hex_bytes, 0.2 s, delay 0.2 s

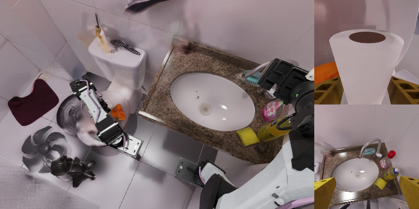R 305 352 190, 41 63 67, 85 0 -52, 94. L -385 1235 463, -12 95 29, -62 -30 72, 60. Camera 814, 0 93 36, 100 0 0

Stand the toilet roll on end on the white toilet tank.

8008008008008008000008067DC80480F8017FF6CC
